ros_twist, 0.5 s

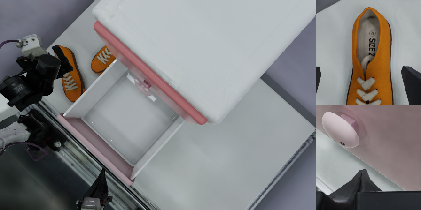R 103 0 187, 78 61 -17, 62 -79 1, 0. L 250 418 126, 36 71 -61, 88 -47 -2, 89. Camera 364 -12 870, 4 4 -100, 68 -74 0

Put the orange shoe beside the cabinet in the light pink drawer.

right_twist: {linear: {x: 0.000, y: 0.000, z: 0.000}, angular: {x: 0.00, y: 0.00, z: 0.00}}
right_gripper: {position: 0.000}
left_twist: {linear: {x: 0.000, y: -0.002, z: -0.083}, angular: {x: -0.02, y: 0.01, z: 0.00}}
left_gripper: {position: 0.090}
